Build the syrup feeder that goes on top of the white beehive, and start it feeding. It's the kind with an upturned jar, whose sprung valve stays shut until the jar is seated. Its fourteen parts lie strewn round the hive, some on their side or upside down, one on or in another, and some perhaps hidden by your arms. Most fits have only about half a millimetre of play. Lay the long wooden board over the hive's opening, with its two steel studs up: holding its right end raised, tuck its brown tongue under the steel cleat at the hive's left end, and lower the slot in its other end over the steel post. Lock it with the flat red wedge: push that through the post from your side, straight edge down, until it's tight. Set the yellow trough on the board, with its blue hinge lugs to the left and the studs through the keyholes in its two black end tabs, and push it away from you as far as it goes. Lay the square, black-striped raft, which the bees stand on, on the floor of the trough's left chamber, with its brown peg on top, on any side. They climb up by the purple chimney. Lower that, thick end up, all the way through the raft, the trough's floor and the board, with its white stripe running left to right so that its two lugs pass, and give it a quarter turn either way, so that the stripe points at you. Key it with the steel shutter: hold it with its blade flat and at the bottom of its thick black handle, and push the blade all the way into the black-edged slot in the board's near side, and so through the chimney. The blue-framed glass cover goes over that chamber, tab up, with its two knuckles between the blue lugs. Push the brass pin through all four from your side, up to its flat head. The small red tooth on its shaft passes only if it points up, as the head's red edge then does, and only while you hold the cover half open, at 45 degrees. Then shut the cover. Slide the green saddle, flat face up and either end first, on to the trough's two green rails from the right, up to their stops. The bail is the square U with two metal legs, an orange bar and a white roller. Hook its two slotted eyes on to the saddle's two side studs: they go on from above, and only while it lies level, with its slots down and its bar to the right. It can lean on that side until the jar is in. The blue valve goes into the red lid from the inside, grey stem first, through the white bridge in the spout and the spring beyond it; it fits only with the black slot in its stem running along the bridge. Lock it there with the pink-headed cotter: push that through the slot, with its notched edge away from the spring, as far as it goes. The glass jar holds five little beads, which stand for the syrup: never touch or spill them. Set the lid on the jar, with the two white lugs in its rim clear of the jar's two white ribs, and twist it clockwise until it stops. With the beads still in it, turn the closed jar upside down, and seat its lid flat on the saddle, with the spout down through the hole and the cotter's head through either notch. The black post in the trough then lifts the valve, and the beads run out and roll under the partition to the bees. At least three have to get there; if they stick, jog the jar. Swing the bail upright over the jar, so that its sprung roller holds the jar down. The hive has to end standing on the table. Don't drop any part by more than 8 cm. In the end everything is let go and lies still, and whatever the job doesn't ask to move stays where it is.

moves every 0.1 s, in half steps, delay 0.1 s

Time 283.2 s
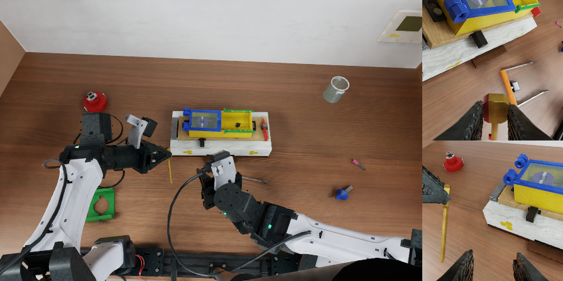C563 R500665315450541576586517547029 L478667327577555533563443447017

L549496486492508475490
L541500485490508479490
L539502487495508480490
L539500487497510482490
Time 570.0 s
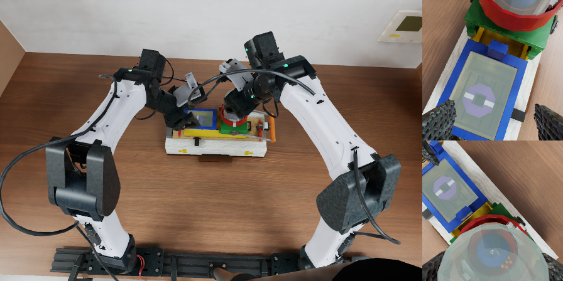C563 R521655360466588534568498574063 L494668357564576512529490405060

R496502500
R496502500
R496504498
R496504498
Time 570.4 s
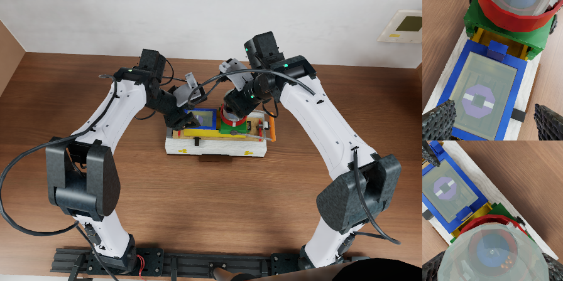C563 R521655360465587534567498574063 L494668357564576512529490405060

R498504500
R500504500
R502504502
R504504502498502502490
R506504502
R508506503
R510510503
R508512503
R508516501
R508516501
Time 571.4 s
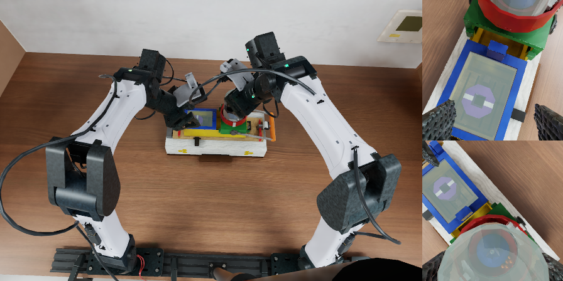C563 R521656360465587534568499574063 L494668357564576512529490405060

R508518501
R508516499
R508516499
R506510500502506500490
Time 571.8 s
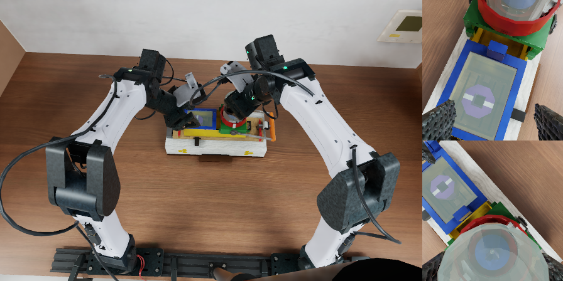C563 R521658360464587533568500574063 L494668357564576512529490405060

R506506500502508500490
R504506498500512498490
R504506498500514498490
R502506498500514498490
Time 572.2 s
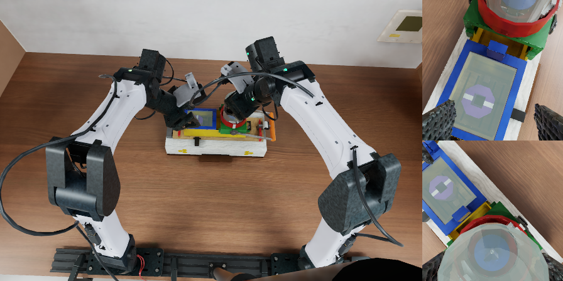C563 R521658360464587534569500573063 L494668357564576512529490405060

R502506498500516498490
R502506498500512498490
R502506498500510498490
R502506498500508498490
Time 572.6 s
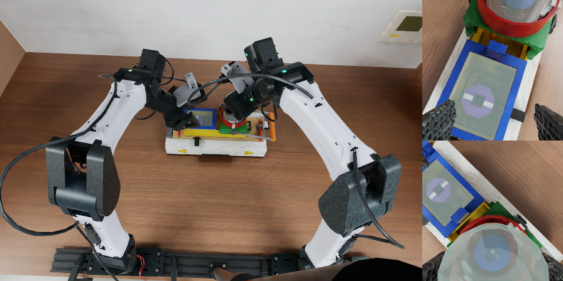C563 R521658360466587536572500569063 L494668357564576512529490405060

R502506498500506496490
R502506498500506496490
R502506498500506498490
R502506498
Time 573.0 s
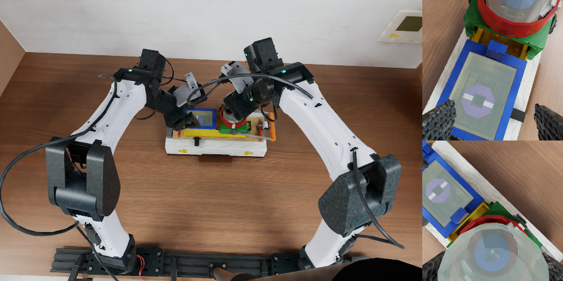C563 R521658360466587536573500569063 L494668357564576512529490405060

R502506498
R502506498
R502506498
R502506498
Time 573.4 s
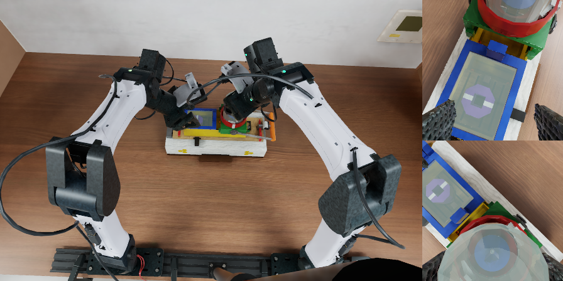C563 R521658360466587536573500568063 L494668357564576512529490405060

R502506498
R502506498
R502506498
R502506498
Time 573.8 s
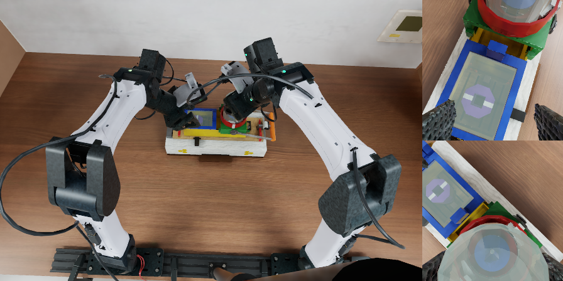C563 R521658360466587536573500568063 L494668357564576512529490405060

R502506498
R502506498
R502506498
R502506498
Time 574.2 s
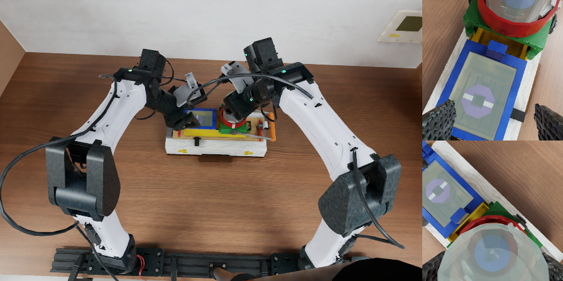C563 R521658360466587536573500568063 L494668357564576512529490405060

R502510498
R500514498502504498490
R500514500502506500490
R502516500502508498490
R502516500500512498490
R502516500500514498490
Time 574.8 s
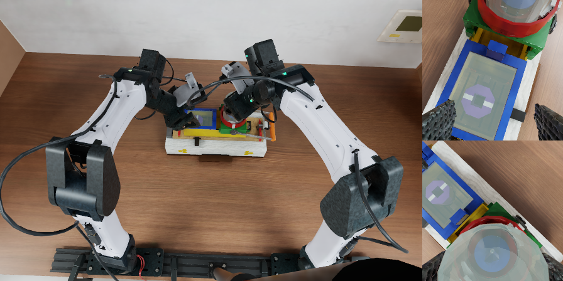C563 R521658360466586538574500568063 L494668357564576512529490405060

R502516500498516498490
R502518500498518496490
R502516500498518496490
R502518500498518498490
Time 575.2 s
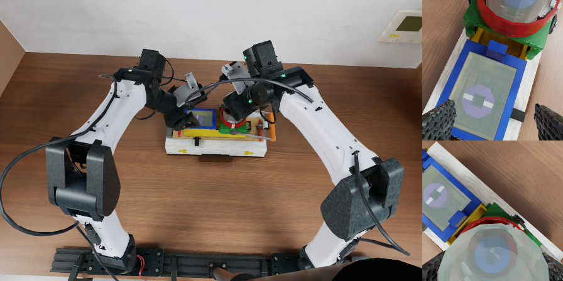C563 R521658361467586540576499565063 L494668357564576512529490405060

R502518500498518498490
R504518500498518498490
R504518500498516496490
R502518500498512496490
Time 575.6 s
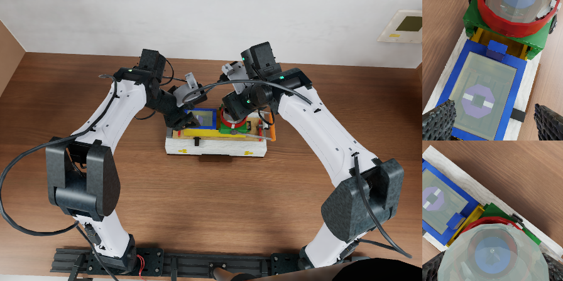C563 R521658361470586542580499560063 L494668357564576512529490405060

R502518500498510496490
R502518500498508498490
R504518500498508498490
R502518500498506498490
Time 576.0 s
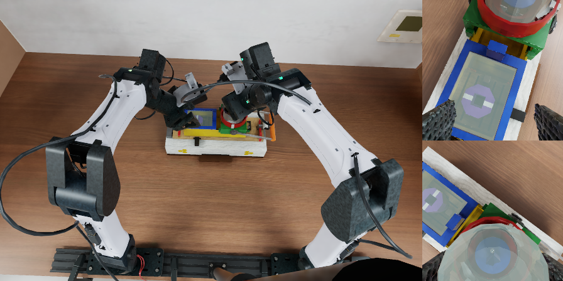C563 R521658361471586542581499558063 L494668357564576512529490405060

R502518500498506496490
R502518500496506496490
R502518500498506496490
R502516500498506498490
R502518500498506496490
R502518500498506496490
R502516500498506496490
R502512500498506498490
R502508500498504498490
R500506500500502498490
R500500500500500500490
R500500500500500500524
R500500500500500500524
R502502500500502498519
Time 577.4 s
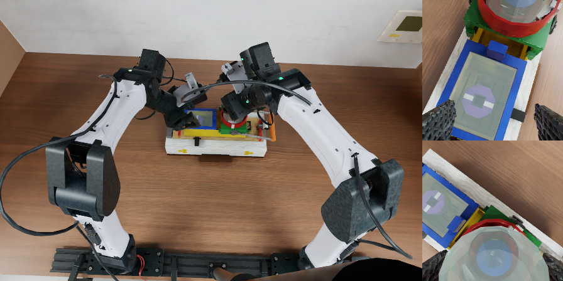C563 R521658361470585543581499559066 L494668357564576512529490405060

R520508501499506490500
R524508504499508488500
R524508504499508490500
R524498504501508492500 L489482481512496495500
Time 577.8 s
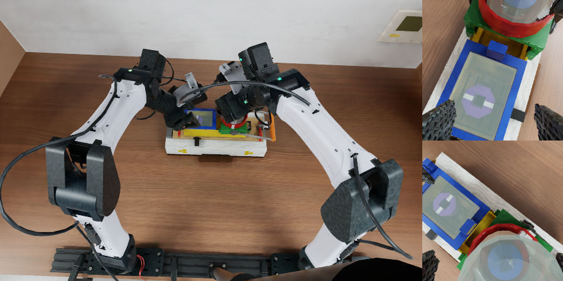C563 R518658360466584541579503561085 L494668357564576512529490405060

R522490502502506494500 L477462462524492492500
R518488499502504496500 L472456452524492492500
R516478499 L472444450525490490500
R516470497 L466452448525488490500
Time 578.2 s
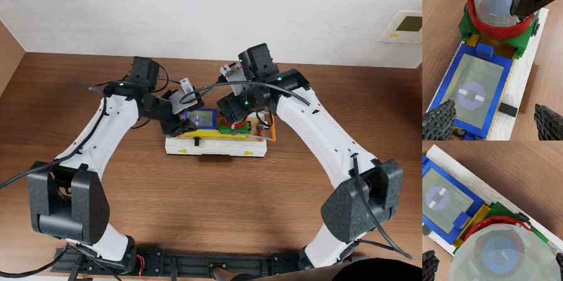C563 R520659359470586540581501559085 L493662351566571523530503405060

R514466497 L470468452520488493500
R521446490506502502500 L468458448523488490500
R531426480506502504500 L466454442529486488500
R543432483501506518495 L461450435531486488500
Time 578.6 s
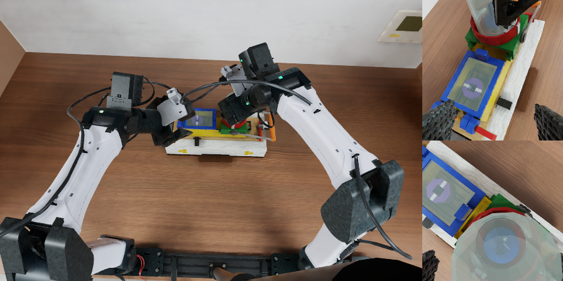C563 R521658357471588537581501559085 L488654342568562538535518408060

R549442490498508530495 L465448436531488488500
R539462491496506530500 L473464454521490490500
R533486482488504533494 L473472456519490491500
R530502476483504537494 L471470454521488490500
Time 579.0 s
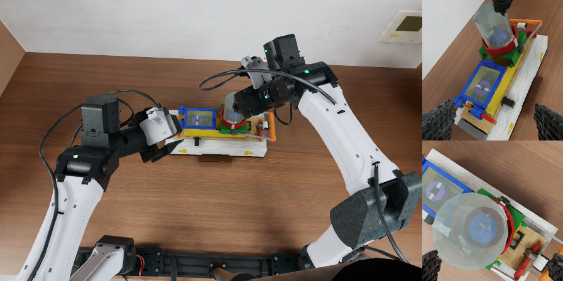C563 R529651357465585538584510554080 L483643332569549554542534416060

R528506476483504535500 L475472458519490491500
R530510478483506539493 L484484477510494493500
R532510476481506545493 L492506497498496496500
R542516475478506552491 L494518504492496497500
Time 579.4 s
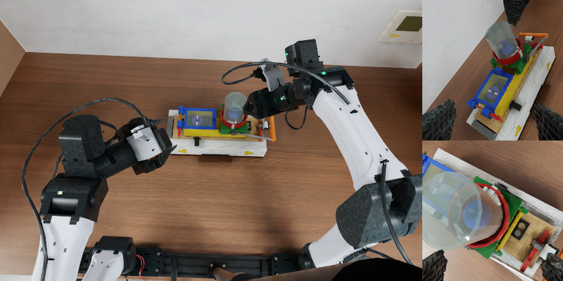C563 R536655356453582532583529547071 L480636325569538562546544423060

R542518475478506554494 L494518506492496499500
R536522475480506556492 L494518506492496499500
R532528478478504556494 L494516506494496498500
R534536477478504556491 L494514506494498498500
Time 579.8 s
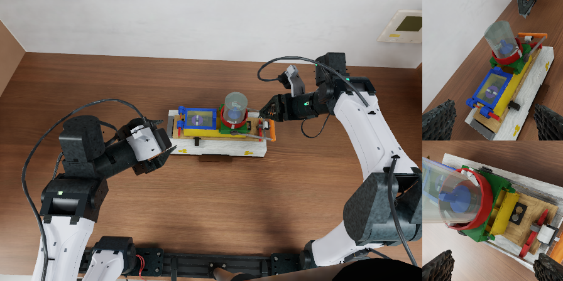C563 R545660354437573527577554534060 L480637325569538562547542422060

R535544479476504556494 L496510504
R536548477476504556492 L498504502
R537546479478504556494
R539546481482506555494
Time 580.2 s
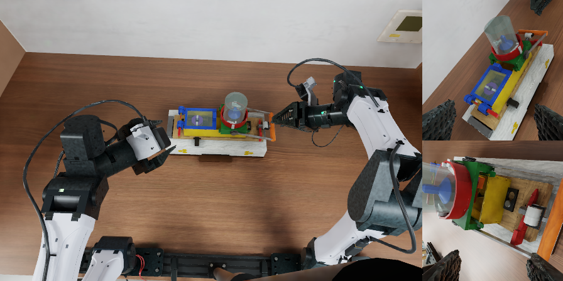C563 R554668352422559521563575519049 L479639326568539562548540422060

R541548485484508553500
R525528488495504540500
R522526494499504536500
R520520497502506532500
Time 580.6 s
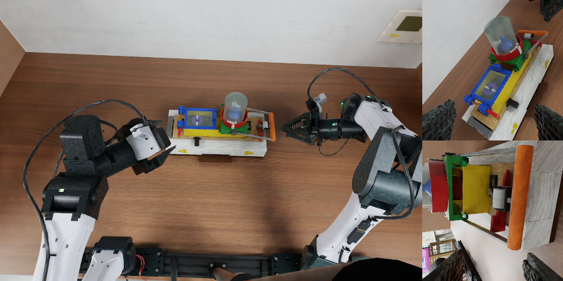C563 R560676349412544518545589504044 L480638326568539562548540422060

R526526500500508530500
R526518504504508526500
R511508509509506517500
R497502516513504513500
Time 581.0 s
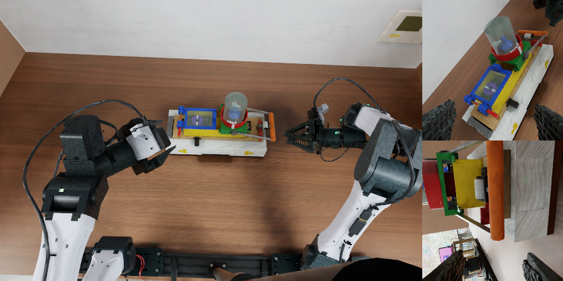C563 R563682347408534518534594495044 L479638326568539562548540422060

R491498515511504509500
R489502511507504510500
R484506505503504512500
R478508502497502512500
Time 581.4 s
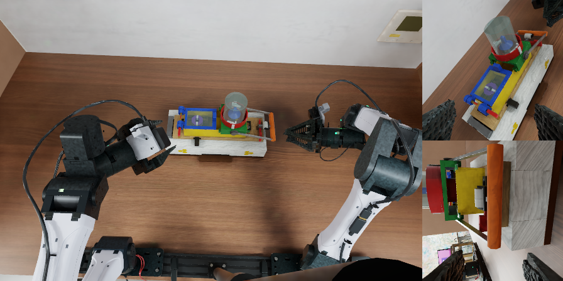C563 R563682349407531521532595500044 L479638326568539562548540422060

R478510498495502512500
R484508495495502512500
R487506493495504510500
R490504495497502510500
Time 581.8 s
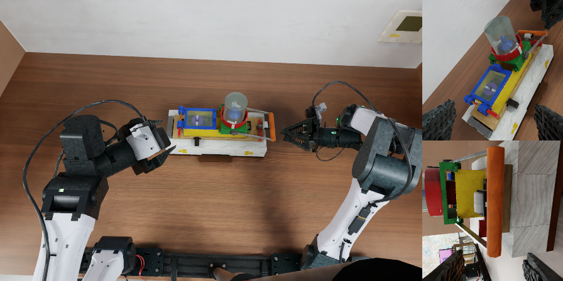C563 R561683350407529521530595501044 L479638326568539562548540422060

R491502493495502508500
R492500497499502508500
R492500497499502508500
R494500494498502506500
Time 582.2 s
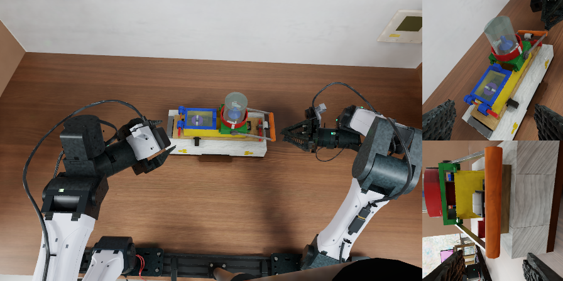C563 R561684350407528522529596500044 L479638326568539562548540422060

R496502496
hold
hold
hold
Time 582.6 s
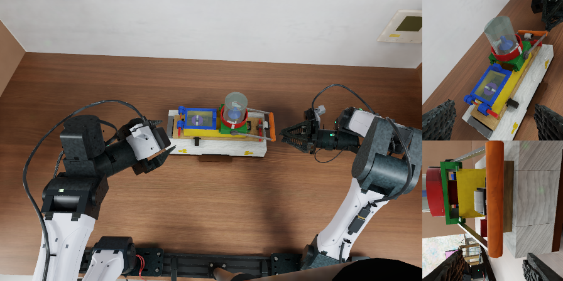C563 R560684350406526522526596498044 L479638326568539562548540422060

hold
R492504501
R484506503
R478504504
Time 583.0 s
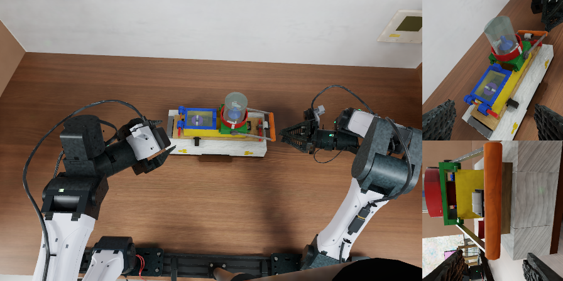C563 R560685350406526522527596500044 L479638326568539562548540422060

R476498504
R478492504
R478486506
R480480505
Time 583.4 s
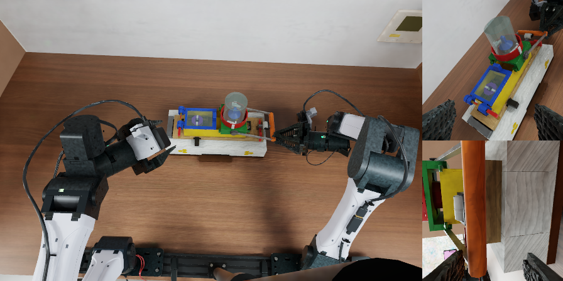C563 R556689350406526521527596499044 L479638326568539562548540422060

R482474505
R486474505
R486476507502502502500
R486476507
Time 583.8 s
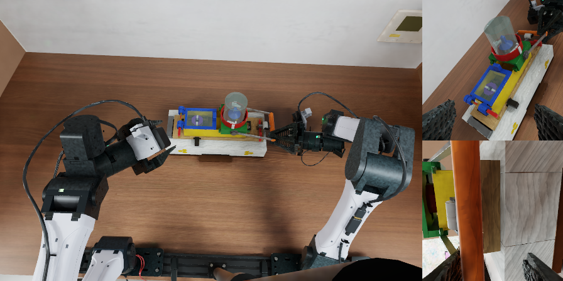C563 R552690351406526521526596498044 L479638326568539562548540422060

R486476505
R492474503
R496472502
R500472504
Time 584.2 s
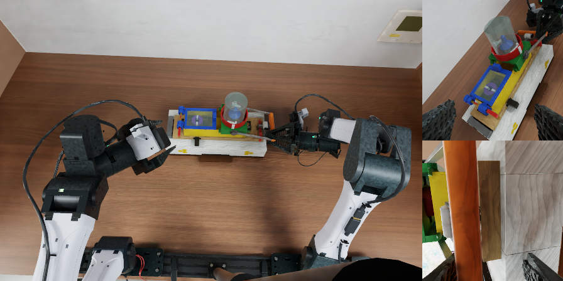C563 R550691351406525521525597496044 L479638326568539562548540422060

R502472504508500497500
R502472504508500497500
R502472506510500497500
R502476506510500497500
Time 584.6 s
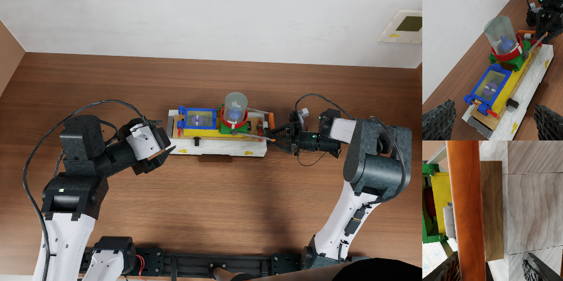C563 R550689351406525521525597496044 L479638326568539562548540422060

R502486504
R500496502
hold
hold
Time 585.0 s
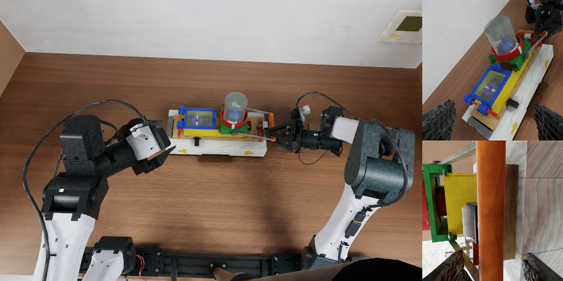C563 R550687352406525522526597499044 L479638326568539562548540422060

R500498502500500500495
R500500500500500500495
R500500502500500500490
R500500500500500500490
R500500502500500500490
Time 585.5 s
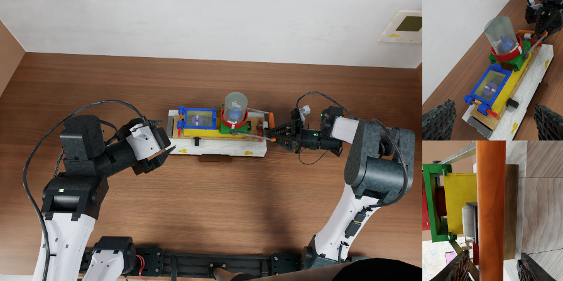C563 R550687352406525522526597499033 L479638326568539562548540422060

R500500500500500500490
R500498502500500500490
R500500500500500500490
R500500500500500500490
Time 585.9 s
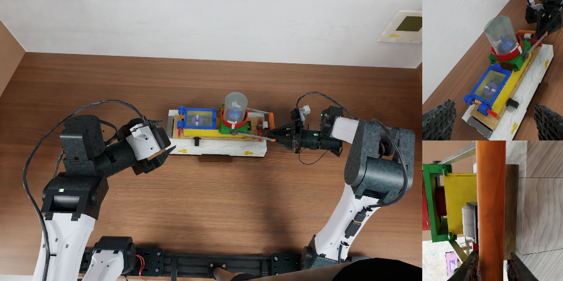C563 R550687352406525522525597499018 L479638326568539562548540422060

R500500500500500498492
R502500500500500498492
R502500500500500498495
R502500502500500498495
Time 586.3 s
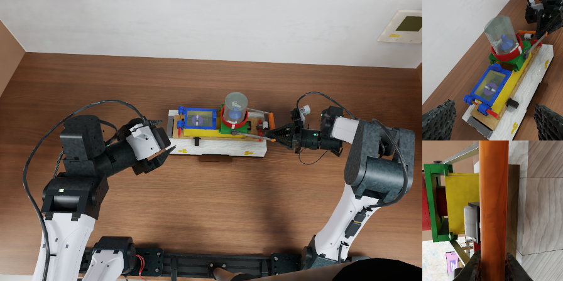C563 R550687352406525522525597499015 L479638326568539562548540422060

R500498502502500498505
R498496502
R498494502
R496492500
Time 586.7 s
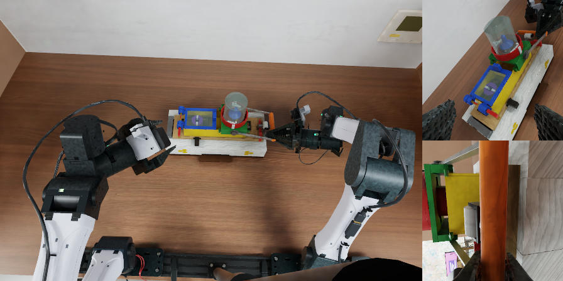C563 R550687352406526522526596499015 L479638326568539562548540422060

R496492500
R494492500
R498492500498500502514
R500490500
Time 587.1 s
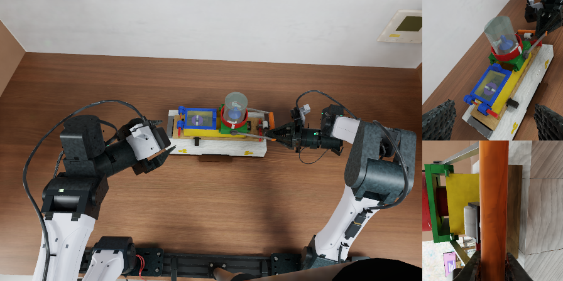C563 R550686352406527522527596499018 L479638326568539562548540422060

R504488500
R508486503502502502492
R513470507506502502495
R515456507506502502500
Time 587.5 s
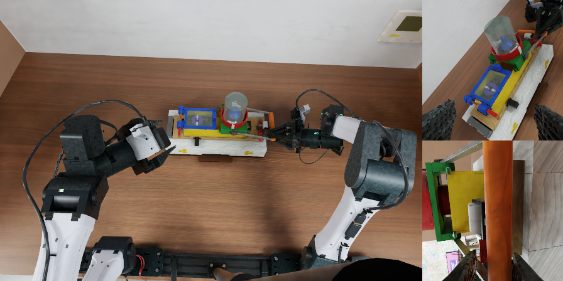C563 R550685351406527521527596496023 L479638326568539562548540422060

R511440507508500497500
R507432510511500491500
R503430510511500483500
R499434508508500475500
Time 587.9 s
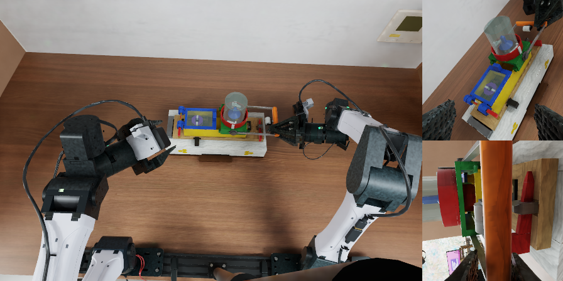C563 R550676351407529521529596497022 L479638326568539562548540422060

R494440506502502472500
R486444505498502470500
R480450505496502470500
R478452506496504470500
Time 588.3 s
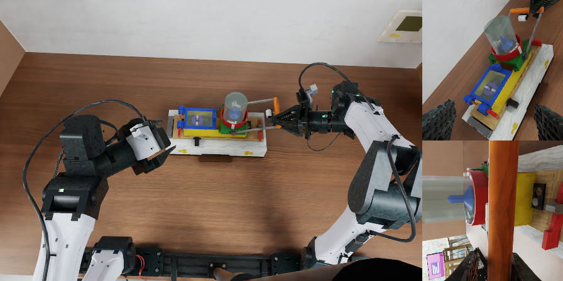C563 R549666351411539522541591501022 L479638326568539562548540422060

R474456506496504468500
R470458506494506468500
R467460508496506468500
R464464507496508468500
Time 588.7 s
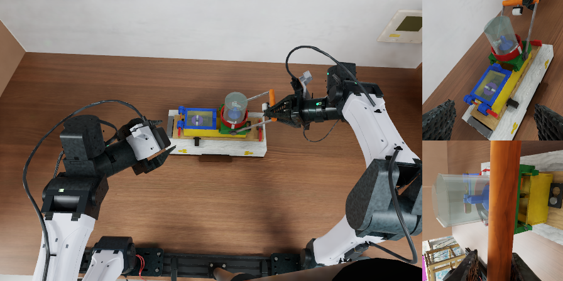C563 R543656351419555521556583502022 L479638326568539562548540422060

R462468507496508468500
R461472509496508466500
R463478511496508468500
R467486512496510470500
